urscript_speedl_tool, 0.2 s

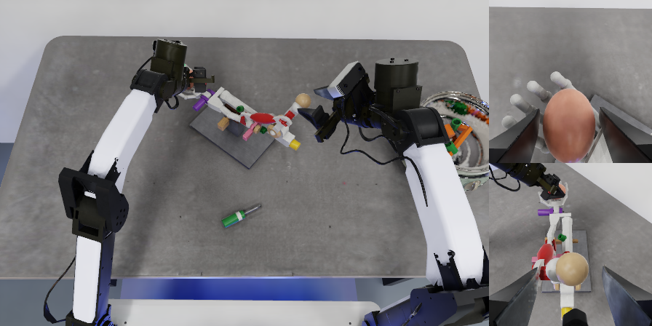R 143 602 420, -64 56 53, 63 -1 78, 53. L -130 760 599, 14 73 67, 99 -10 -9, 50. Camera 928, 2 90 43, 100 -2 0

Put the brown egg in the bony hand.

speedl(in_tool([0.005, 0.001, -0.022, 0.00, 0.00, 0.00]), a=5) # right
rq_move(98) # right
speedl(in_tool([0.002, -0.002, -0.012, 0.00, 0.00, 0.00]), a=5) # left
rq_move(108) # left
